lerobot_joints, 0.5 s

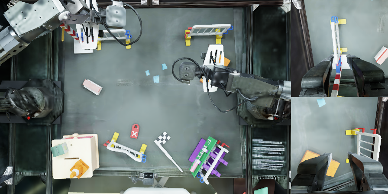R joints -14 -16 37 -26 57 -2, 151 -195 152, 42 13 -90, 90 -1 43, 31. L joints 35 -2 -1 1 78 34, 238 150 246, 16 -18 -97, -99 -2 -16, 21. Camera 8 -8 853, 2 3 -100, 0 -100 -3
{"right_j1.pos": -14.0, "right_j2.pos": -15.9, "right_j3.pos": 36.6, "right_j4.pos": -26.4, "right_j5.pos": 57.0, "right_j6.pos": -1.9, "right_grip.pos": 50, "left_j1.pos": 35.1, "left_j2.pos": -1.9, "left_j3.pos": -1.5, "left_j4.pos": 1.4, "left_j5.pos": 77.6, "left_j6.pos": 33.8, "left_grip.pos": 34}

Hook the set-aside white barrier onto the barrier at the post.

{"right_j1.pos": -37.2, "right_j2.pos": -12.9, "right_j3.pos": 27.0, "right_j4.pos": -8.8, "right_j5.pos": 66.1, "right_j6.pos": -31.4, "right_grip.pos": 51, "left_j1.pos": 35.0, "left_j2.pos": -1.8, "left_j3.pos": -0.9, "left_j4.pos": 1.4, "left_j5.pos": 77.3, "left_j6.pos": 34.0, "left_grip.pos": 35}
